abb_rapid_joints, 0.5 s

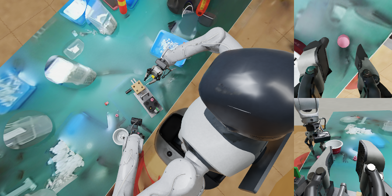R joints -15 -55 -30 -65 -47 -34 -72, 396 -34 242, 0 98 21, 100 1 0, 35. L joints 34 -21 6 -117 40 -1 -44, 246 251 56, 11 -18 -98, -86 -50 0, 36. Camera 215 203 1179, 12 -16 -98, -77 -63 1
T_ROB_R: MoveAbsJ [-15.5,-55.0,-29.9,-64.7,-47.5,-34.0,-71.9], vmax, fine, tool0;
T_ROB_R: g_MoveTo 35.5;
T_ROB_L: MoveAbsJ [34.5,-20.6,6.4,-116.7,39.6,-0.7,-43.5], vmax, fine, tool0;
T_ROB_L: g_MoveTo 36.5;

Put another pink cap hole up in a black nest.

T_ROB_R: MoveAbsJ [-15.5,-54.9,-29.8,-64.6,-47.6,-34.0,-71.7], vmax, fine, tool0;
T_ROB_R: g_MoveTo 35.1;
T_ROB_L: MoveAbsJ [35.7,-22.7,7.1,-113.8,40.5,-0.2,-41.8], vmax, fine, tool0;
T_ROB_L: g_MoveTo 37.2;
